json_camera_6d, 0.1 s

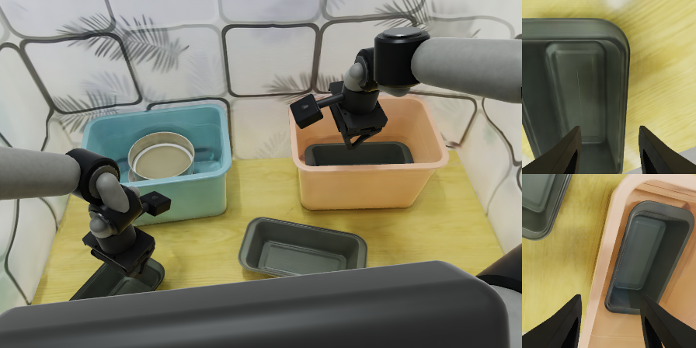R 157 -68 729, 0 54 84, -24 -81 53, 40. L -231 167 717, 0 69 73, 86 38 -35, 39. Camera 790, -3 -65 -76
{"right": {"position": [0.157, -0.068, 0.729], "rotation": [-0.970, 0.203, -0.131, -0.242, -0.814, 0.528], "gripper": 0.040}, "left": {"position": [-0.231, 0.167, 0.717], "rotation": [0.518, -0.620, 0.590, 0.856, 0.377, -0.354], "gripper": 0.039}}

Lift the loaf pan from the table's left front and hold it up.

{"right": {"position": [0.157, -0.069, 0.729], "rotation": [-0.970, 0.203, -0.132, -0.242, -0.814, 0.528], "gripper": 0.040}, "left": {"position": [-0.236, 0.200, 0.718], "rotation": [0.518, -0.568, 0.640, 0.855, 0.369, -0.365], "gripper": 0.040}}
